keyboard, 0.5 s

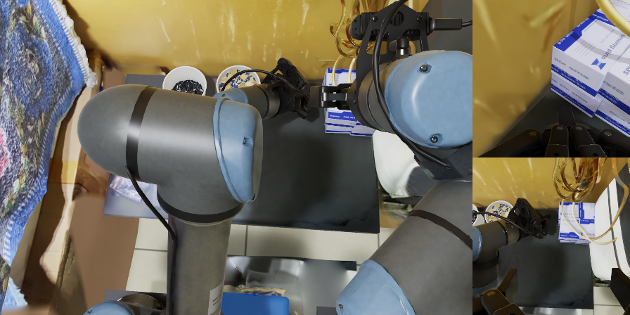R 163 586 290, 3 89 45, 100 -2 -3, 88. L 149 976 496, 62 64 45, 59 -1 -81, 1. Camera 1028, -3 95 32, 100 3 0

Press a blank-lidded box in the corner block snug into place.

L> a27 r83 s69 z80
